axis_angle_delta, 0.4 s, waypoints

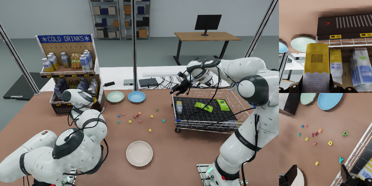R 516 -308 291, 5 61 -79, 38 -74 -55, 87. L 555 381 280, 78 -11 -62, 12 99 -2, 46. Camera -361 8 996, 79 -3 -61, -4 -100 0

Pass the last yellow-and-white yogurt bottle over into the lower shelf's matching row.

right position: 2.5 -9.2 -6.7; rotation: -0.58 0.38 -0.72 33.9; gripper: 8.7
left position: 7.4 4.5 -1.8; rotation: 0.16 -0.25 0.95 8.4; gripper: 0.7
